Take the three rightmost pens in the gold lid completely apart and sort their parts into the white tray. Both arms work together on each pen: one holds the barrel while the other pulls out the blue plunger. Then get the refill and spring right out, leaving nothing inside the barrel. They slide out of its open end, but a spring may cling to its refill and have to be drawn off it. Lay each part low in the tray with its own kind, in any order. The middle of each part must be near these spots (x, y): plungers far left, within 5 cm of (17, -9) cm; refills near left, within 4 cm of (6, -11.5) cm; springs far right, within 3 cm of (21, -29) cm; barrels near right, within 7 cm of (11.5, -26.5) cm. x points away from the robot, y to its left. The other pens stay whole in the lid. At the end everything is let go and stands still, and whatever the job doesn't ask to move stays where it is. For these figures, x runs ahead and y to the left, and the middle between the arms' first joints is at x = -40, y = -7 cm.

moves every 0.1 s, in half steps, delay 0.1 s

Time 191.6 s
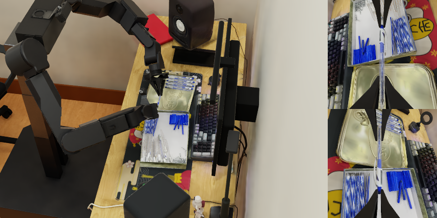C547 R494913628543564563589459481004e412874554 L498912652518570431410541518008e459857751

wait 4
R498500492 L500500502
R497500484 L501500506
R493500465 L502500518
R491498447 L506500527
R492502438 L508502537
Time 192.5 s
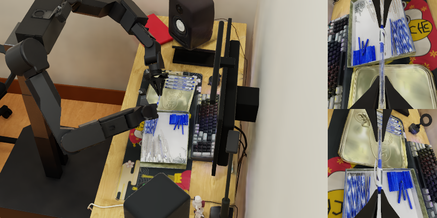C547 R492912627542562566589459482004e411874552 L497912651516568429411541519008e458856752

R495508436494504501496 L513504546504496499493
R498506451496504501496 L511502536
R500504469 L506500519
R501504475 L502500510
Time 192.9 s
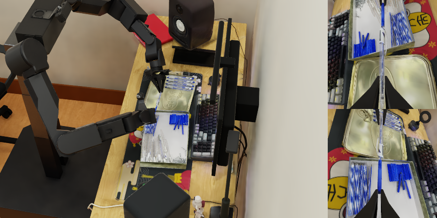C547 R491912621542563565589459482004e409872549 L499912657517570430410541518008e457855755

R501504475 L504500511
R503504475 L504502511
R503504477 L504502509
R504504479 L504500509
